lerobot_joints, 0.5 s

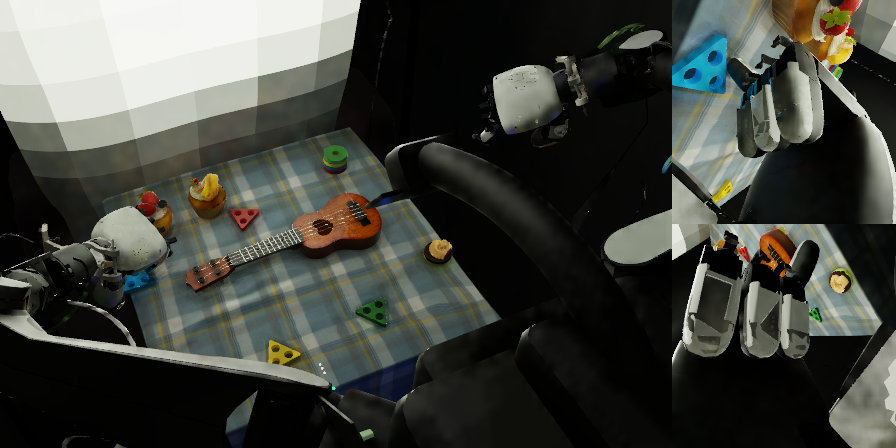R joints -27 -27 75 -90 62 -16, 414 -367 153, 1 0 -100, -45 -90 -1, 57, tips 40 116 72, 44 37 85, 26 79 3, 39 82 -12, 57 74 -22. L joints 50 -61 93 50 -51 36, 503 254 12, 4 -6 -100, 51 -86 7, 51, tips 22 -111 82, 23 -38 88, 19 -76 14, 35 -75 4, 52 -75 -7. Camera -245 248 857, 62 -29 -73, -42 -91 0
{"right_j1.pos": -26.6, "right_j2.pos": -27.2, "right_j3.pos": 75.2, "right_j4.pos": -89.9, "right_j5.pos": 62.1, "right_j6.pos": -16.3, "right_grip.pos": 62, "right_thumb_x.pos": 39.7, "right_thumb_y.pos": 115.9, "right_thumb_z.pos": 71.7, "right_index_x.pos": 44.1, "right_index_y.pos": 36.9, "right_index_z.pos": 85.4, "right_middle_x.pos": 25.9, "right_middle_y.pos": 79.4, "right_middle_z.pos": 3.4, "right_ring_x.pos": 39.1, "right_ring_y.pos": 81.9, "right_ring_z.pos": -12.1, "right_little_x.pos": 56.6, "right_little_y.pos": 73.6, "right_little_z.pos": -21.6, "left_j1.pos": 49.8, "left_j2.pos": -61.4, "left_j3.pos": 92.6, "left_j4.pos": 49.7, "left_j5.pos": -51.1, "left_j6.pos": 36.1, "left_grip.pos": 55, "left_thumb_x.pos": 21.8, "left_thumb_y.pos": -110.9, "left_thumb_z.pos": 82.1, "left_index_x.pos": 22.8, "left_index_y.pos": -37.9, "left_index_z.pos": 88.5, "left_middle_x.pos": 18.7, "left_middle_y.pos": -76.0, "left_middle_z.pos": 14.2, "left_ring_x.pos": 35.1, "left_ring_y.pos": -75.4, "left_ring_z.pos": 3.6, "left_little_x.pos": 51.8, "left_little_y.pos": -74.9, "left_little_z.pos": -6.9}

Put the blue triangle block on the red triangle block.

{"right_j1.pos": -26.6, "right_j2.pos": -27.2, "right_j3.pos": 75.2, "right_j4.pos": -89.9, "right_j5.pos": 62.1, "right_j6.pos": -16.3, "right_grip.pos": 65, "right_thumb_x.pos": 39.7, "right_thumb_y.pos": 115.8, "right_thumb_z.pos": 71.7, "right_index_x.pos": 44.2, "right_index_y.pos": 37.6, "right_index_z.pos": 85.3, "right_middle_x.pos": 25.9, "right_middle_y.pos": 79.4, "right_middle_z.pos": 3.4, "right_ring_x.pos": 39.1, "right_ring_y.pos": 81.9, "right_ring_z.pos": -12.1, "right_little_x.pos": 56.6, "right_little_y.pos": 73.6, "right_little_z.pos": -21.7, "left_j1.pos": 50.1, "left_j2.pos": -62.1, "left_j3.pos": 92.8, "left_j4.pos": 49.9, "left_j5.pos": -50.7, "left_j6.pos": 36.2, "left_grip.pos": 42, "left_thumb_x.pos": 22.5, "left_thumb_y.pos": -107.5, "left_thumb_z.pos": 81.7, "left_index_x.pos": 23.1, "left_index_y.pos": -40.6, "left_index_z.pos": 87.8, "left_middle_x.pos": 18.7, "left_middle_y.pos": -76.0, "left_middle_z.pos": 14.2, "left_ring_x.pos": 35.1, "left_ring_y.pos": -75.4, "left_ring_z.pos": 3.6, "left_little_x.pos": 51.8, "left_little_y.pos": -74.9, "left_little_z.pos": -6.9}
